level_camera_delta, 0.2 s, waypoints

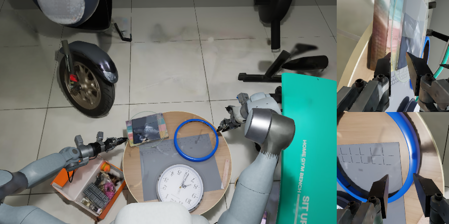R 269 1106 438, -37 93 -5, 92 37 12, 32. L -232 1158 408, 76 47 45, 40 -88 24, 19. Camera 1213, 0 90 44, 100 0 0

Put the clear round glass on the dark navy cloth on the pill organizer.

R500500500500500500501 L492499495500500500501
